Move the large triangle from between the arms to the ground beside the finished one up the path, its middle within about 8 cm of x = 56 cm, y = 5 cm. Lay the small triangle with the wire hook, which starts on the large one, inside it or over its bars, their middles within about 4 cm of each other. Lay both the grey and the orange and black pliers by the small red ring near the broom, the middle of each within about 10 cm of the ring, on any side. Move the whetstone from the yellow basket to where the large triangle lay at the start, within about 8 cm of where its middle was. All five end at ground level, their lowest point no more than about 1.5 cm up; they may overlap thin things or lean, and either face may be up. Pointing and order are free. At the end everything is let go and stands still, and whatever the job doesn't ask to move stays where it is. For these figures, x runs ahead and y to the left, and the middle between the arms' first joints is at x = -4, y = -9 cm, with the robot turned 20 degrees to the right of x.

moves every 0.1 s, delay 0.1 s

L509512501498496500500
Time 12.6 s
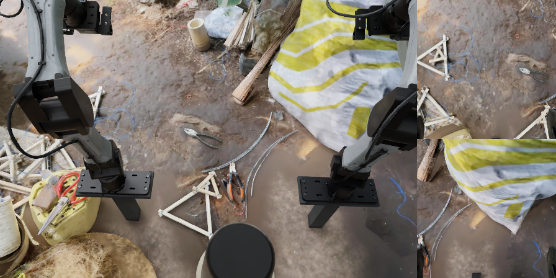C558 R602645418503588547600499495098 L426645428504588547600500493098

L519523503497492500500
L518524503497491500500
L517522501498487500493
L518523502499485500493
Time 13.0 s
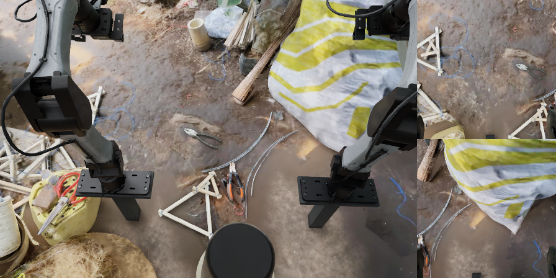C558 R602645418503588547600499495098 L432653429503591542600499495097

L522527502498484500500
L514520501499486500500
L514521502499485500495
L517526504498484500495
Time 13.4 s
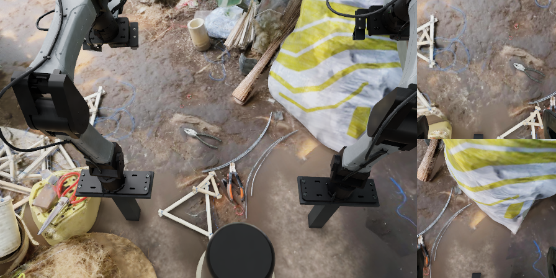C558 R602645418503588547600499495098 L439661430498592538600500505091

L522533504496484500500
L515527504497485500500
L514527504497485500500
L517529505498485500500
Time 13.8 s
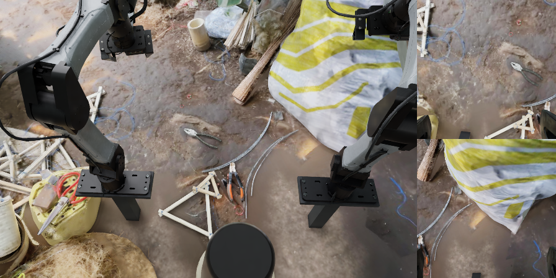C558 R602645418503588547600499495098 L446670430494594534599500516087

L521535506497484500500
L515529503497486500500
L514528503497486500492
L517530504498486499491
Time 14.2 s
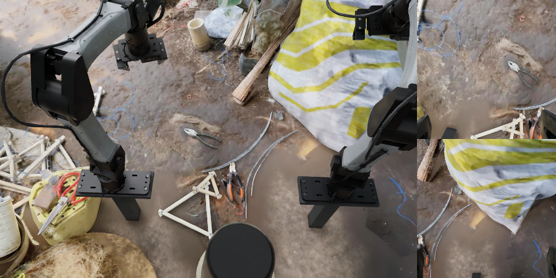C558 R602645418503588547600499495098 L453679432491595529596501528085

L521537505497485499500
L515531502497487500500
L514530502497487500500
L516532503498486499500
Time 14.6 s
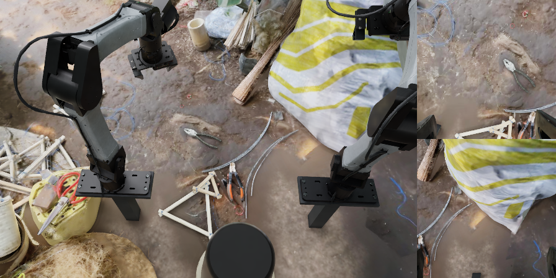C558 R602645418503588547600499495098 L459689433489597524592501538079

L519539503497486499500
L513532500497488499500
L513532500497488499492
L516534501497487498492
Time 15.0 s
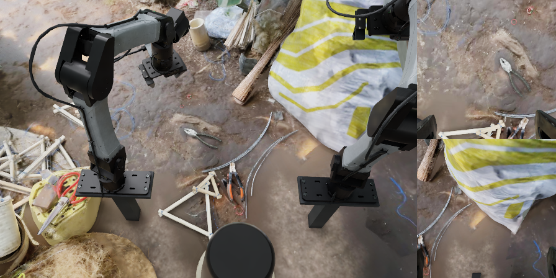C558 R602645418503588547600499495098 L464700434488597519587502548077

L520541500496486498500
L515533497496489498500
L514533497496488497495
L516535499496487496495
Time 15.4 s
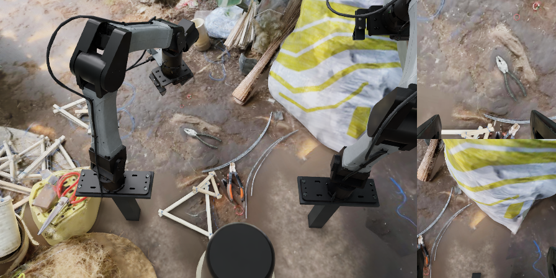C558 R602645418503588547600499495098 L469710435487598515582502558070

L518543499495487496500
L515534497496489497500
L514532497497489496500
L516535499497488496500
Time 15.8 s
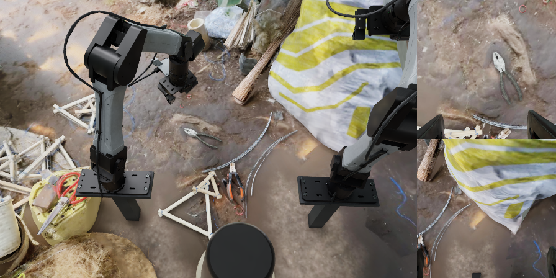C558 R602645418503588547600499495098 L473722436488599510575502566067

L516543498496487496500
L513535496496489497500
L513532498497489496492
L514534501498488495492
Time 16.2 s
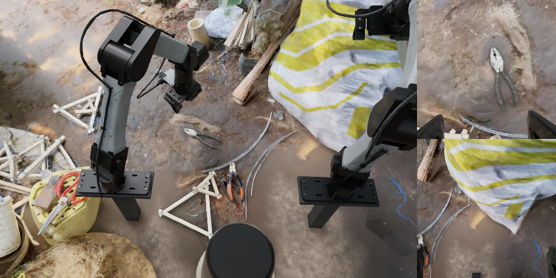C558 R602645418503588547600499495098 L476734436490599506567503574065

L515540500497488495500
L514542499496487495500
L515538501497488495500
L515531502498489495500
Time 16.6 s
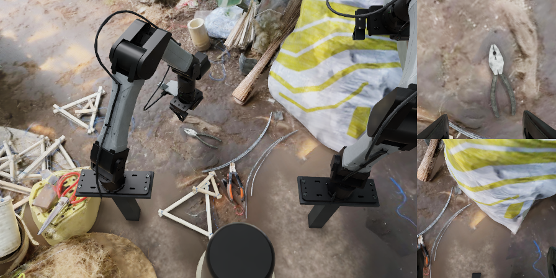C558 R602645418503588547600499495098 L479747435493600502558503581059

L513526502498490495500
L512521502499492496500
L511518502499493496500
L509516502499494497500
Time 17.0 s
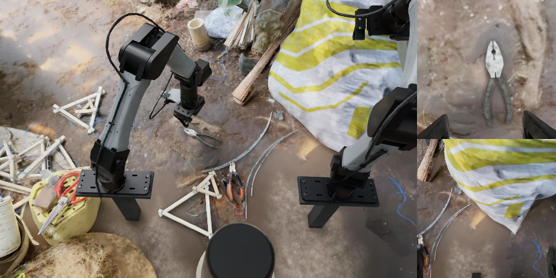C558 R602645418503588547600499495098 L481755436496600499551503586059

L509512502500496497500
L508510502500497497500
L507509502500498498500
L507511501
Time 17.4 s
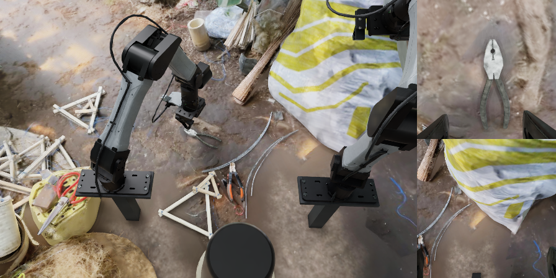C558 R602645418503588547600499495098 L482759436497600498548503588059

L507512502500498498500
L508511502
L507508501
L507505501
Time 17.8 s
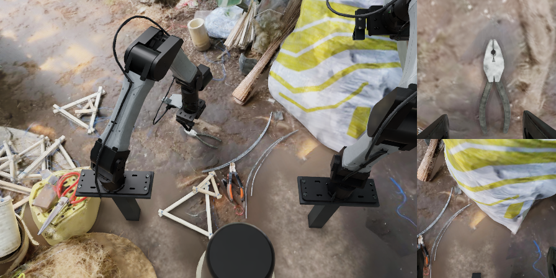C558 R602645418503588547600499495098 L482761436497600498547503588059

L507503501
L506503501
L506503501
L506503501
L506503501
L506503501
L505502500
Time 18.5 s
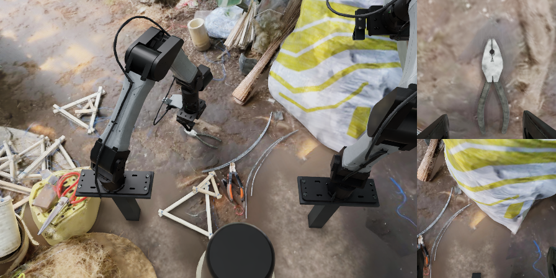C558 R602645418503588547600499495098 L483762436498600498546503589059

L503502500
hold
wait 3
L505514503
L509527505500499500500
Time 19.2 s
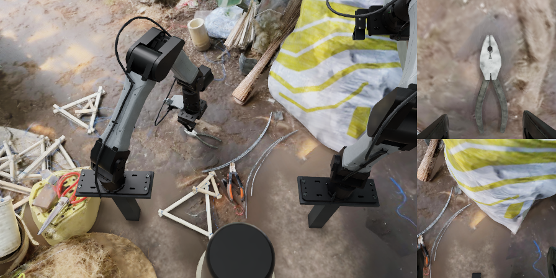C558 R602645418503588547600499495098 L484763436499600498546502589059

L507526502
L503524498
L502520501
L502518503
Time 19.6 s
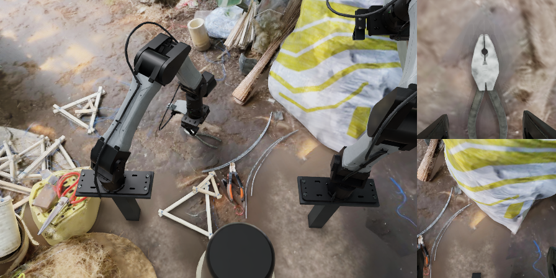C558 R602645418503588547600499495098 L486772437499600498545502589059

L500518499
L499515499
L500513500
L500509499
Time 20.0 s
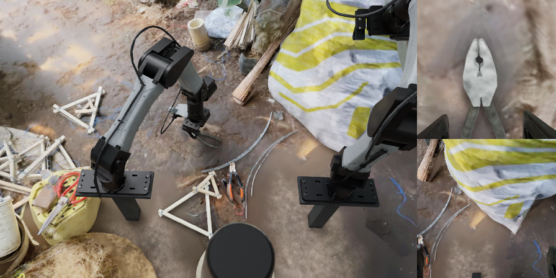C558 R602645418503588547600499495098 L486778438499600498545502589059

L500508500
L500508499
L500508499
L497506498
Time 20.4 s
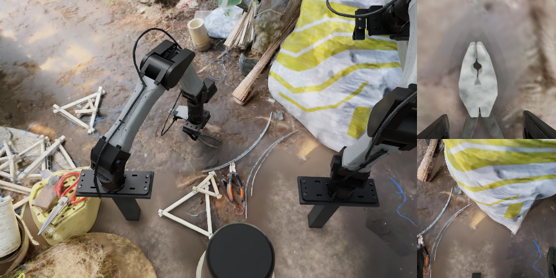C558 R602645418503588547600499495098 L486781438499600498545502589059

L496504497
L496502498
L495502496
L495502495
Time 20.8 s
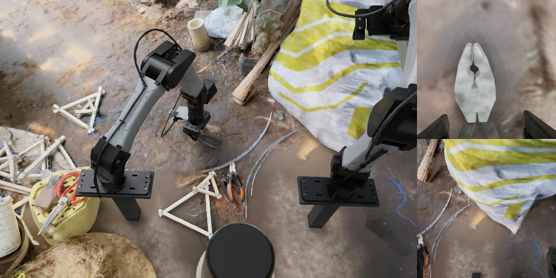C558 R602645418503588547600499495098 L487782438500600499545501589059

L495502495
L495502495
L495502495
L495502495
L495502495
L495502495
L496501497
L498500499
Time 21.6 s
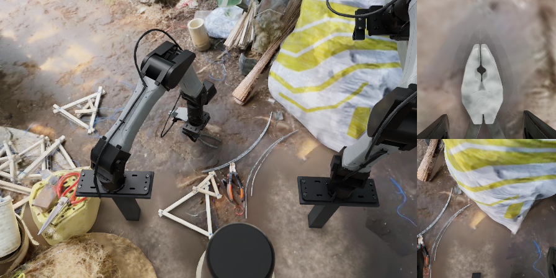C558 R602645418503588547600499495098 L486782437499600498545502589059

hold
hold
L498500500500499500470
L499500500500499500470
L499500500500500500486
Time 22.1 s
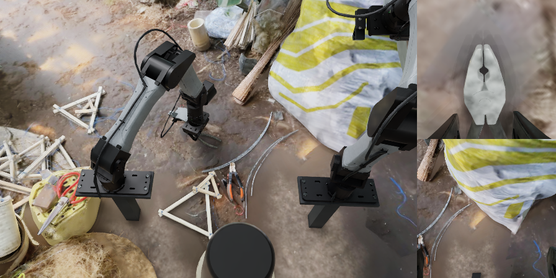C558 R602645418503588547600499495098 L486782437499600498545502589036

hold
hold
hold
L500500500500500500486
L500500500500500500486
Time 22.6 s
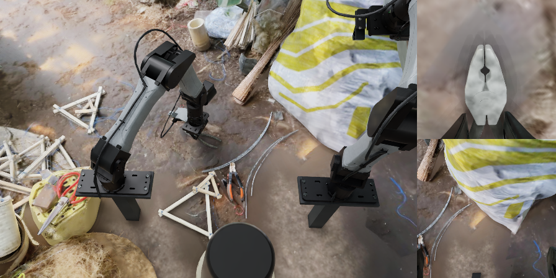C558 R602645418503588547600499495098 L486782437499600498545502589028

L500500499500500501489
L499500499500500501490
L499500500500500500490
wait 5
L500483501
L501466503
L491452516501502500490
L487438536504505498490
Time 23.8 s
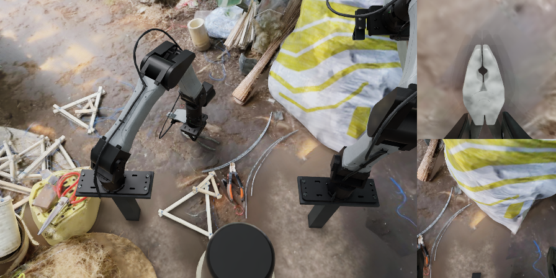C558 R602645418503588547600499495098 L483781433496600494545507589026

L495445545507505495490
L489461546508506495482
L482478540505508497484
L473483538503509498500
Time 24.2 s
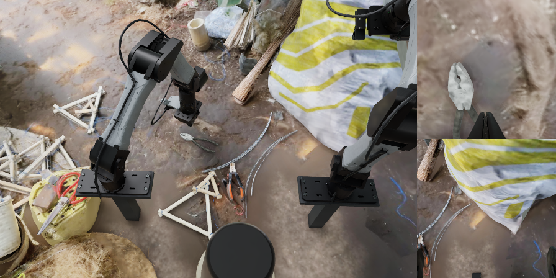C558 R602645418503588547600499495098 L478770441498600495548505588001

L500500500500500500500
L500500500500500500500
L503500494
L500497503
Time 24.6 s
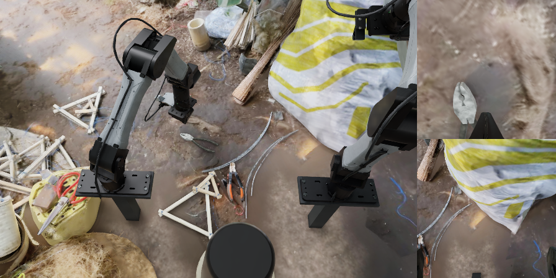C558 R602645418503588547600499495098 L474769444498600495550506586000

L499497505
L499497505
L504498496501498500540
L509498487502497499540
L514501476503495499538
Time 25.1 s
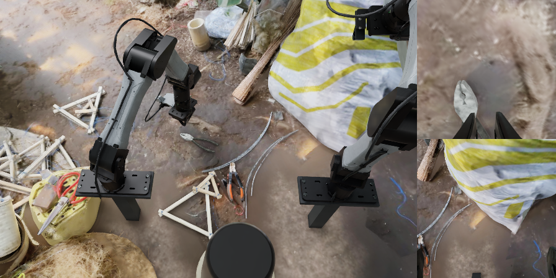C558 R602645418503588547600499495098 L474770442498600494550506587028

L521500474504494499516
L520493486504494499507
L517495497505494498500
L515499504507493497500
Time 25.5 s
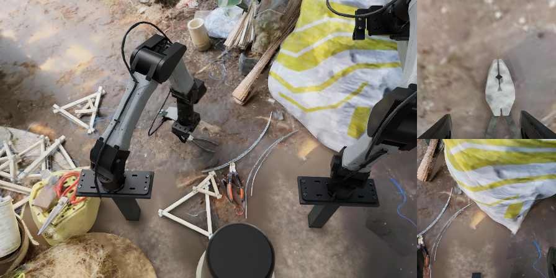C558 R602645418503588547600499495098 L477775431496600493547508588054

L512501504506494498500
L509504500503496499500
L506508502
L502511501
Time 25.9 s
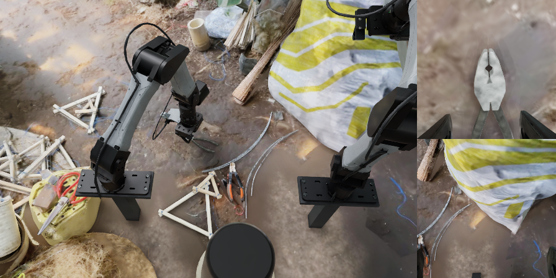C558 R602645418503588547600499495098 L480776432500600499543501590054

L501509500
L504506504
L506505506
L506506507
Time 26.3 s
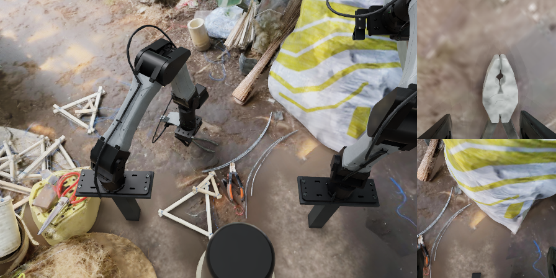C558 R602645418503588547600499495098 L479780430499600497543503590054

L507504509
L509502513
L509500513
L507499510
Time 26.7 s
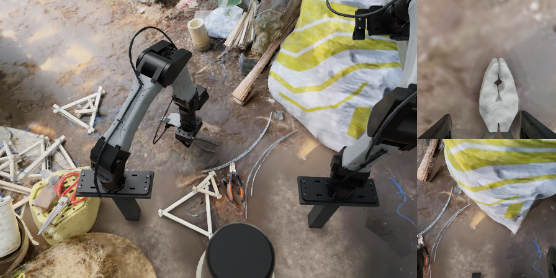C558 R602645418503588547600499495098 L480782431499600498543503590054

L505499507
L505499506
L505499507
L505499507
L505499506
L504499506
L504498506
L504498506
L504499506
L505499506
L504498506
L504498506
L504498506
L504498506
L504498506
L504499506
L503499503
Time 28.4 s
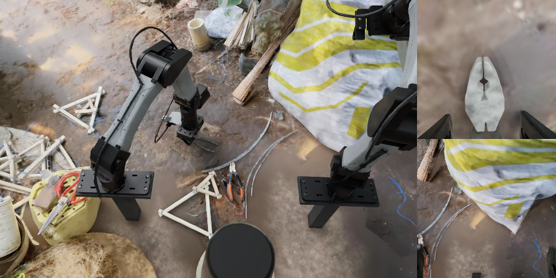C558 R602645418503588547600499495098 L481782433500600499542501591054

hold
hold
hold
L501501497500501501491
L502502495500501501491
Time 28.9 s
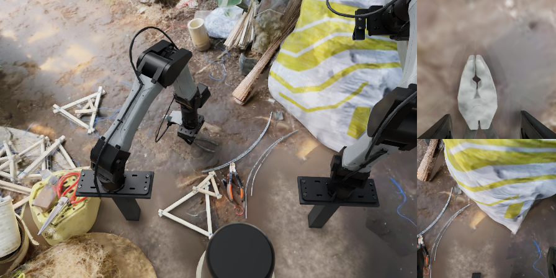C558 R602645418503588547600499495098 L482781433500600500542500591052

L503503492
L501503493
L498503494500499501490
L496502496499499501490
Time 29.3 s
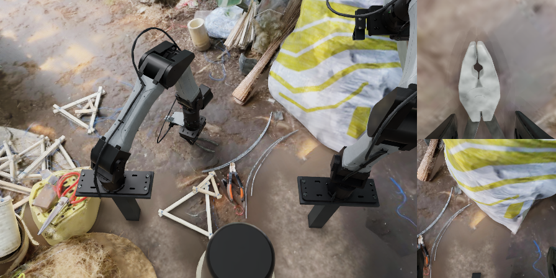C558 R602645418503588547600499495098 L483782432500600499543500590044

L495502496499499501495
L495502496
L496502496
L495502496
L495502496500500501493
L495502496500500501493
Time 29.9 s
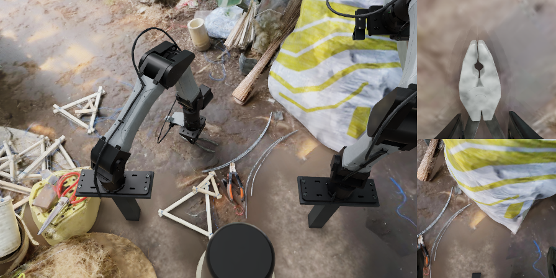C558 R602645418503588547600499495098 L483782432500600499542500591035

L495502496
L496502497
L496502497
L496501498
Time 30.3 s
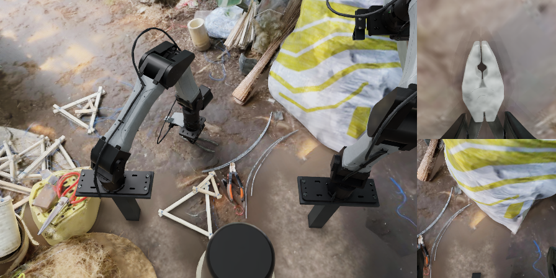C558 R602645418503588547600499495098 L483782432500600499542501591030

L497501498500500501485
L497501498500500501485
L497501498499500501488
L497501498499500501489
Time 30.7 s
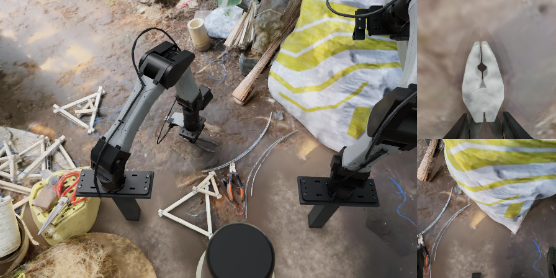C558 R602645418503588547600499495098 L483782432500600500542500591027

L497501498500500501489
L498501499
L497501498
L497501498
L497501498
L497501498
L497501498
L497501498
L497501498
L497501498
L497501498
L497501498
L497501498
L497501498
L498486500
L499472501
L495455514501502500490
L496441531503504498490
L499443554507506494490
L493454564509507493490
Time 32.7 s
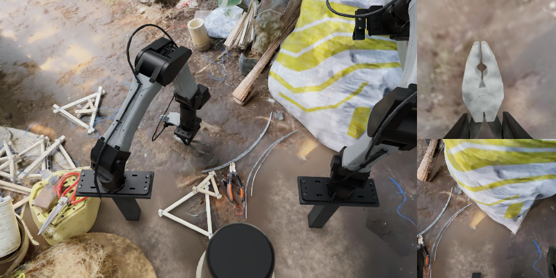C558 R602645418503588547600499495098 L477775428493599492544510589027

L489467562508508493490
L484475555506509494490
L483480554506510495490
L485485551506509495490
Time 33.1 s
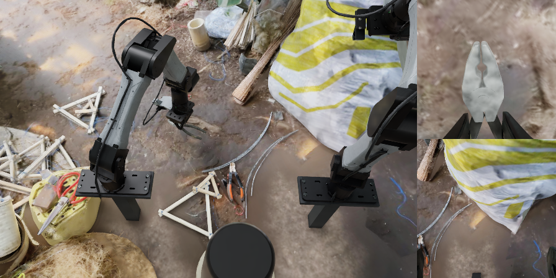C558 R602645418503588547600499495098 L471769442496600495547507588027

L483496546504509496490
L481505540502509497490
L485506531502508497490
L489507527503507497490
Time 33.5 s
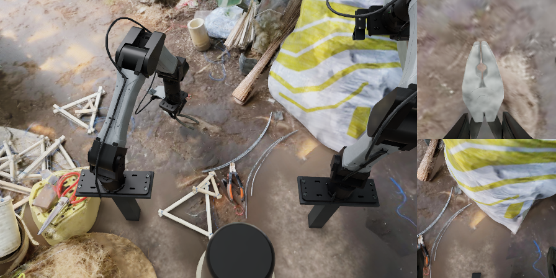C558 R602645418503588547600499495098 L464770453497600497553504585027

L494507525503507497490
L497508525504506497490
L498507522504504497490
L499505519504502497490
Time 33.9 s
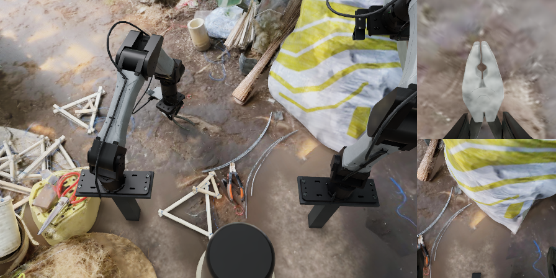C558 R602645418503588547600499495098 L461776455497600495557506582027

L501502520504502497490
L501500521505501496490
L501498521505501496490
L501498520505500497490
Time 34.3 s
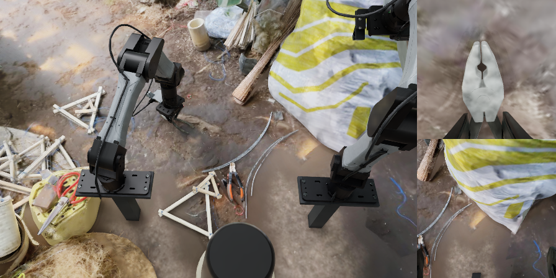C558 R602645418503588547600499495098 L461780455497600495559506581027

L502499519504500497490
L502499519504500497490
L503497519505500497490
L502496519504500496490
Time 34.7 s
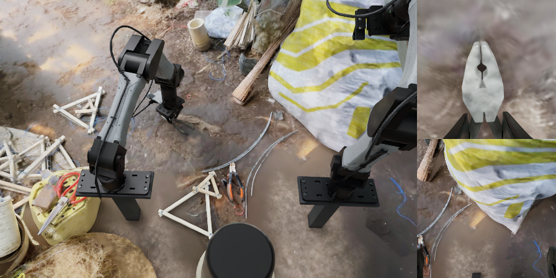C558 R602645418503588547600499495098 L461782455497600495559506581027

L502496518504500497524
L502496518504500497524
L502496517504500497515
L501496515504500497500
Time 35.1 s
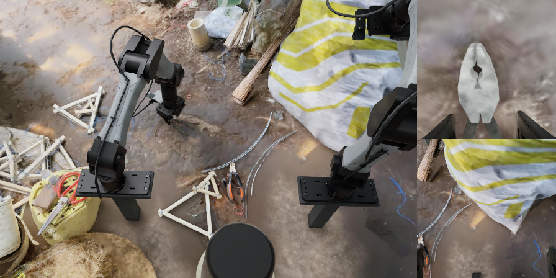C558 R602645418503588547600499495098 L461782456497600495559506581049

L501496515504500497500
L501496514503500497500
L501496513503500497500
L501496513503500497500
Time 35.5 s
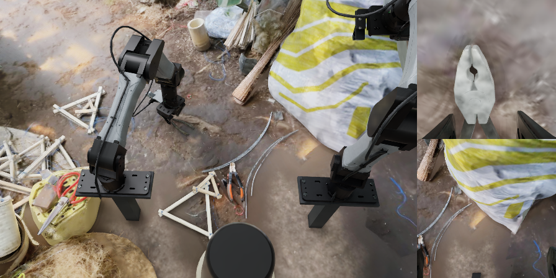C558 R602645418503588547600499495098 L461782457497600496559505581049

L501496513503500497500
L500496513503500497500
L501496513503500497500
L501496511502500497500
L502496510502500497500
L502496510502501497500
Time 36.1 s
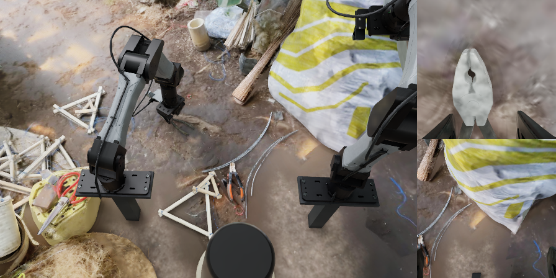C558 R602645418503588547600499495098 L461782458497600497559504581049

L501496510502500497500
L501496510502500497500
L502496510502500497500
L502496509502500497500
L502496509502500497500
L502496509502500497500
L502496509502500497500
L502496509502500497500
L502496508
L502497507
L502498505
L502498503
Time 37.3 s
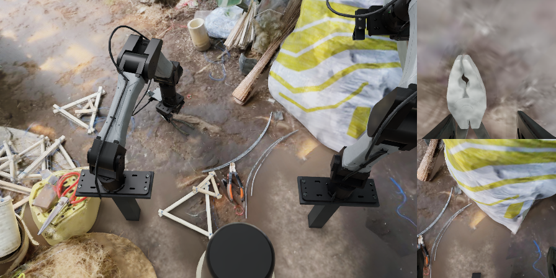C558 R602645418503588547600499495098 L461781459499600498558502581049

L502498502
L501499502
L501499502
L501499502
L501499502
L502475505
L503452507500501500500
L506432507500509500500
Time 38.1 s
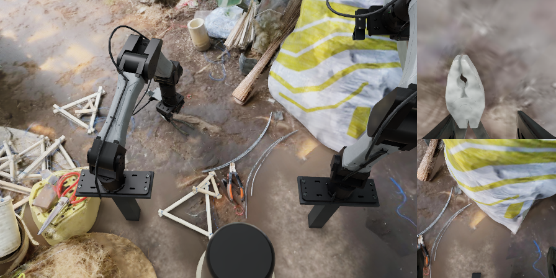C558 R602645418503588547600499495098 L460780458499600496559504581049

L511417511503517500500
L519424496504523500500
L524439475502526501500
L526463458499526503500
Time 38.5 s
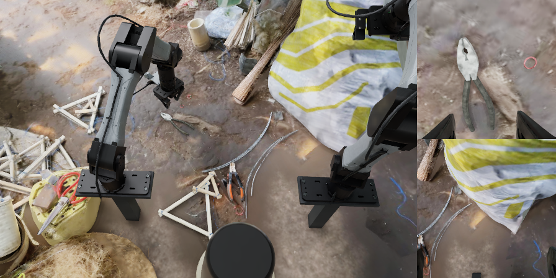C558 R602645418503588547600499495098 L463759460499600497569503573049

L526477455498524504500
L521484459499521504500
L519486462501519504500
L520486464502519503500
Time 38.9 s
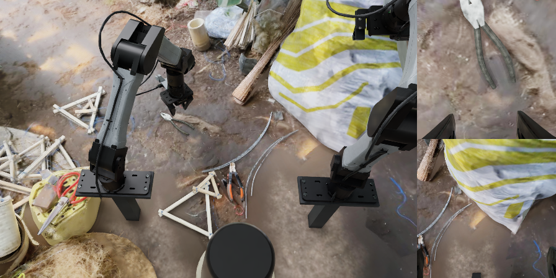C558 R602645418503588547600499495098 L470754444496600492584508554049

L521486465503519503500
L521488464503519503500
L520489463503519503500
L519489464502518504500
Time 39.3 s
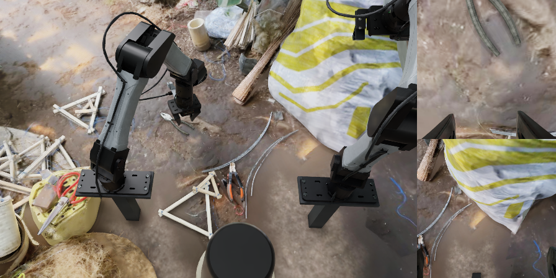C558 R602645418503588547600499495098 L477754432493599493593509536049

L519491464503518504500
L520492464503518503500
L519493464503517503500
L519494464503517503500
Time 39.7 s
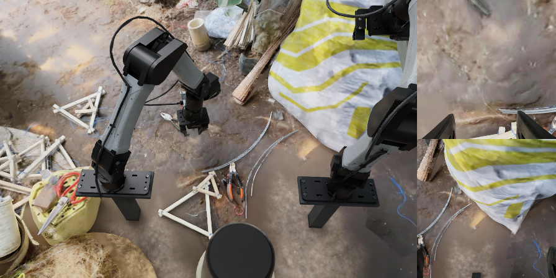C558 R602645418503588547600499495098 L483754419488599494598513518049

L519496465504517502500
L517496467504516502500
L516498467503516502500
L515499470503515502500
